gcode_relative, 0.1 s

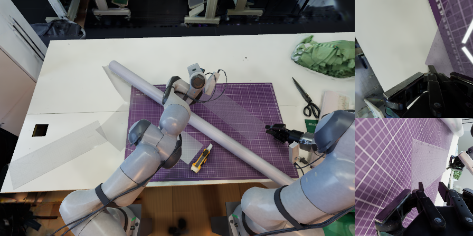R 425 -469 63, 57 66 -50, 32 38 87, 36. L 813 -129 21, 65 -14 -75, -66 38 -64, 0. Camera 8 32 1056, 45 -1 -89, -3 -100 0

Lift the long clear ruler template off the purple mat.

T1 G91 G1 X0.0 Y0.0 Z0.0 A0.0 B0.0 C0.0 S36.3
T2 G91 G1 X0.0 Y0.0 Z0.0 A0.0 B0.0 C0.0 S0.0
